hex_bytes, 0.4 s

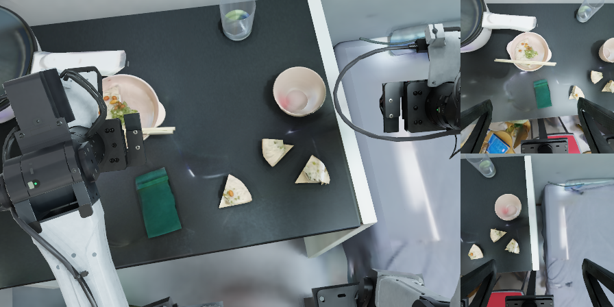R 273 696 289, -6 89 44, 99 2 10, 98. L -189 686 229, -3 88 47, 99 -3 12, 98. Camera 1004, 0 96 29, 100 0 0

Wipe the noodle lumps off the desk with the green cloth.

7E56C599481876C52627D70F80891D7EC7737BA27B
